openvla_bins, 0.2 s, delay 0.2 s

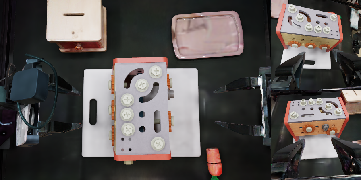R 182 38 484, -85 6 53, 0 -99 12, 60. L -126 40 473, 77 15 62, 10 93 -35, 61. Camera 698, -1 -12 -99

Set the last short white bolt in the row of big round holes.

128 128 128 128 128 128 255 124 128 130 138 135 131 255
